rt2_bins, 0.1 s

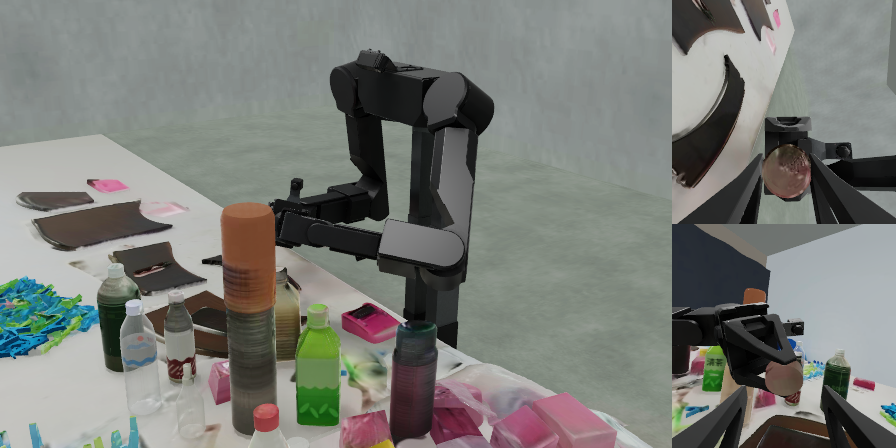R 445 -44 211, 67 65 36, 66 -75 12, 57. L 474 -15 221, -17 -96 -22, -36 -15 92, 34. Base. Camera 1200 1431 800, -50 -80 -34, -85 53 0

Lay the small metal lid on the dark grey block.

0 130 130 128 128 129 128 107 128 128 128 128 128 128 195 128 128 128
